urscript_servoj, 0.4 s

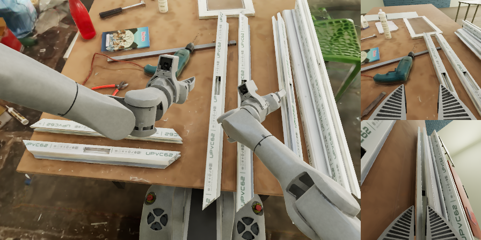R joints -39 -7 -57 -52 38 -53 -60, 737 -265 49, 70 -58 -42, -3 -61 79, 20. L joints -41 26 155 -123 -137 -30 37, 656 92 208, 79 -14 -60, -18 -98 -1, 63. Camera 122 9 833, 51 10 -85, 10 -99 -6
servoj([-0.6831, -0.1257, -0.9886, -0.9068, 0.6684, -0.9313, -1.0408]) # right
rq_move(212) # right
servoj([-0.7089, 0.4543, 2.7098, -2.1471, -2.3860, -0.5188, 0.6448]) # left
rq_move(121) # left

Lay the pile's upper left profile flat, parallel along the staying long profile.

servoj([-0.7067, -0.0687, -0.8991, -0.9557, 0.5892, -1.0289, -1.0568]) # right
rq_move(205) # right
rq_move(117) # left
